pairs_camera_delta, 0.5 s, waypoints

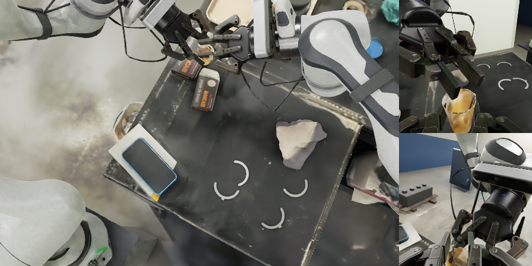R 10 -200 864, -94 2 33, 0 -100 8, 28. L 15 -195 916, 73 64 24, -63 77 -11, 39. Camera 1009, 0 -26 -97

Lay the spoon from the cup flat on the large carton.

R: position x=-6 y=+8 z=+12 rotation rx=-0.4 ry=+0.2 rz=+0.2 grip=+1 | L: position x=+0 y=+0 z=+0 rotation rx=+0.0 ry=+0.0 rz=-0.1 grip=+1
